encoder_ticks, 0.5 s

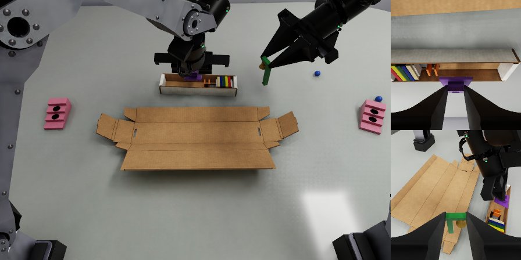R joints -1 127 99 -91 -54 55, 342 -151 160, -28 81 -51, 94 33 0, 28. L joints -40 126 90 -26 -19 -31, 429 5 61, 54 -3 -84, 7 100 1, 22. Camera -88 8 471, 62 -1 -78, -2 -100 0
2037,3497,3174,1008,1433,2674,28,1596,3483,3069,1749,1827,1693,22

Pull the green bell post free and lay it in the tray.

2037,3497,3174,1008,1433,2674,16,1599,3504,3080,1752,1836,1684,17
